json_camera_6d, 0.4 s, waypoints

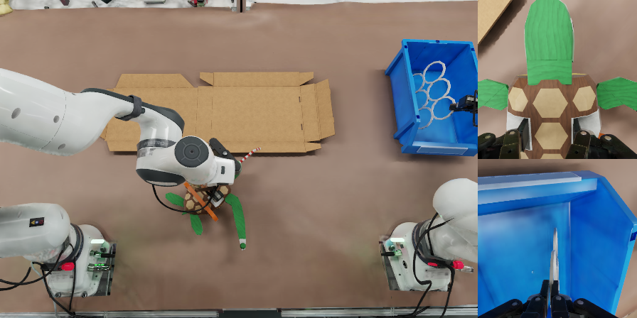R 695 -168 1002, -35 -6 94, -91 -22 -35, 4. L -97 98 986, 0 35 94, 68 69 -26, 47. Camera 1036, 0 -36 -93
{"right": {"position": [0.695, -0.168, 1.002], "rotation": [-0.222, 0.975, -0.022, -0.911, -0.215, -0.353], "gripper": 0.004}, "left": {"position": [-0.097, 0.098, 0.986], "rotation": [0.735, -0.635, 0.239, 0.678, 0.687, -0.261], "gripper": 0.047}}

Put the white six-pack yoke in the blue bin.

{"right": {"position": [0.690, -0.172, 1.015], "rotation": [-0.238, 0.971, 0.016, -0.889, -0.211, -0.407], "gripper": 0.000}, "left": {"position": [-0.097, 0.098, 0.986], "rotation": [0.736, -0.634, 0.238, 0.677, 0.688, -0.261], "gripper": 0.007}}
